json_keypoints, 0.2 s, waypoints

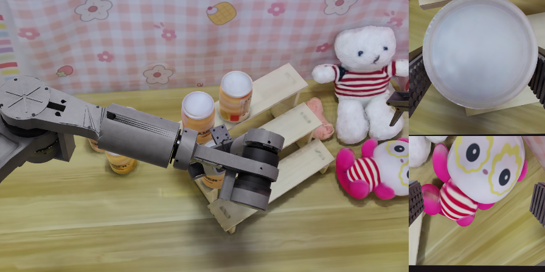R 446 -410 173, -2 0 -100, -69 -72 2, 81. L 408 -17 174, 37 13 -92, 33 -94 0, 63. Camera 21 30 957, 49 -3 -87, -5 -100 0
{"right": {"points": [449.1, -410.1, 293.2, 481.0, -373.8, 172.4, 411.7, -446.7, 174.0]}, "left": {"points": [363.4, -32.3, 284.1, 422.0, -56.0, 174.0, 394.6, 22.6, 173.9]}}

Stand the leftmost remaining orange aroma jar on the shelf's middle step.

{"left": {"points": [364.1, -31.7, 284.3, 422.1, -49.5, 174.6, 397.5, 18.6, 174.5]}}
